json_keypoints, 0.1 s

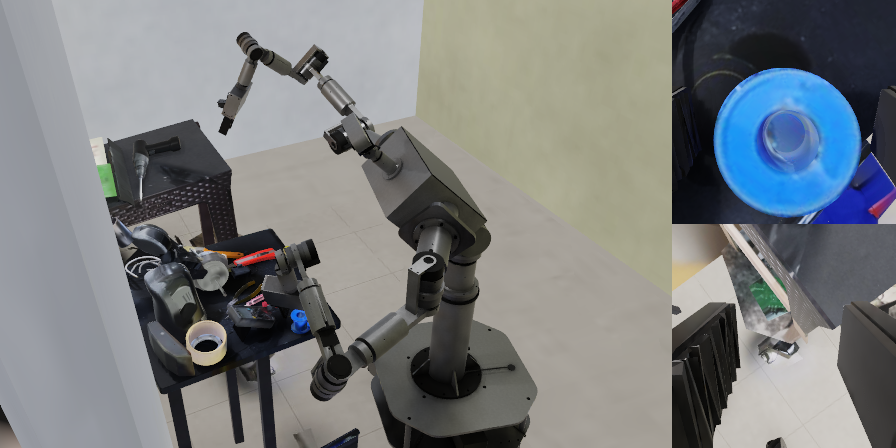R 697 -556 222, 39 -14 -91, -35 -94 0, 41. L 569 239 44, -18 -37 -91, -90 44 0, 72. Base. Camera 741 1563 1246, -16 -81 -56, -98 20 0
{"right": {"points": [649.8, -539.0, 331.0, 707.3, -527.2, 221.9, 685.9, -584.6, 221.6]}, "left": {"points": [590.6, 283.5, 153.7, 527.7, 259.4, 44.2, 610.0, 218.6, 44.5]}, "base": [0.0, 0.0, 0.000]}

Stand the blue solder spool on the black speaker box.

{"right": {"points": [649.9, -538.7, 330.8, 707.1, -527.3, 221.7, 686.0, -583.9, 221.3]}, "left": {"points": [591.0, 283.9, 151.6, 540.7, 253.2, 42.5, 596.6, 225.4, 42.5]}}
